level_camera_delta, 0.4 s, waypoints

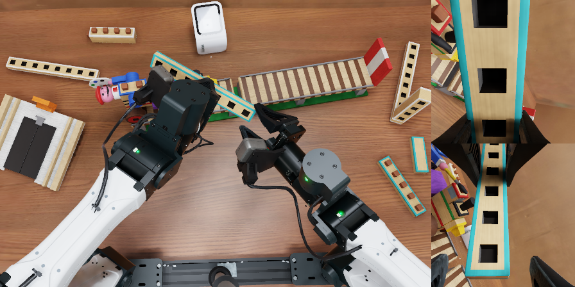R 76 641 261, -58 14 80, 38 -82 42, 57. L -13 630 316, 31 54 78, 37 -83 42, 31. Camera 910, 1 95 31, 100 -1 0

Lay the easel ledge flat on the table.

R483503518501500501501 L500500500500500500469
